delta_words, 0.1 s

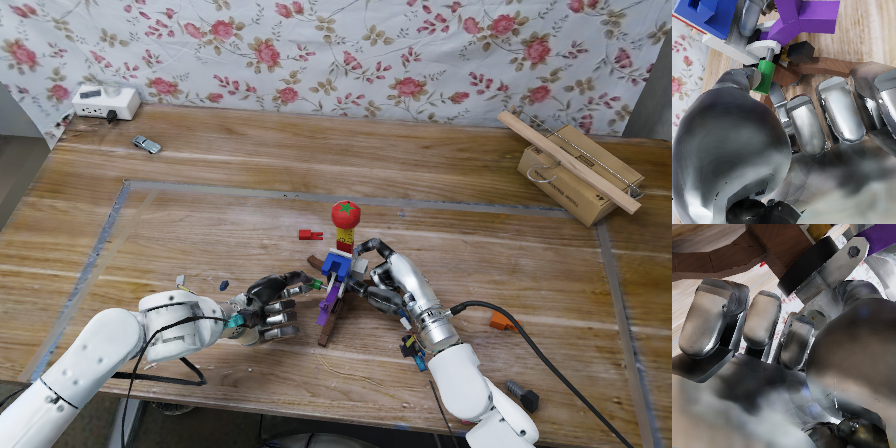R 21 774 487, -93 0 37, -37 0 -93, 26, tips 31 -141 244, 30 -178 244, 29 -143 144, 51 -138 138, 63 -148 117. L -45 796 469, 92 2 39, -4 100 3, 12, tips -38 159 225, -40 182 227, -14 157 133, 6 159 130, 23 168 117. Camera 891, 0 80 60, 100 0 0

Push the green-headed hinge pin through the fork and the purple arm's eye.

R left 1 near 1 tipaway 0 close 17t500500500 L right 11 near 5 tipaway 0 close 12t500500500i500500500m500500500r500500500
